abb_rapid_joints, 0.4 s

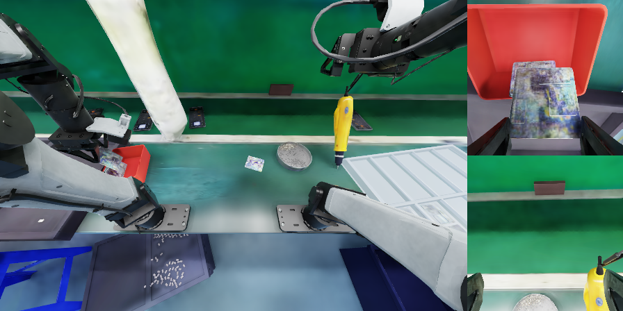R joints -18 52 65 -49 -16 -10, 277 -270 304, 82 2 -57, 2 -100 -2, 98. L joints 37 76 60 -73 -12 114, 149 387 132, -10 18 -98, -97 -23 6, 57. Camera -87 1 425, 61 0 -80, 0 -100 0
T_ROB_R: MoveAbsJ [-17.7,52.4,65.0,-48.6,-16.2,-10.1], vmax, fine, tool0;
T_ROB_R: g_MoveTo 98.2;
T_ROB_L: MoveAbsJ [37.0,76.0,60.2,-72.7,-12.1,114.1], vmax, fine, tool0;
T_ROB_L: g_MoveTo 56.7;

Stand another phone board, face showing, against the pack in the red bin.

T_ROB_L: MoveAbsJ [37.3,75.0,61.0,-69.8,-13.9,114.9], vmax, fine, tool0;
T_ROB_L: g_MoveTo 41.8;
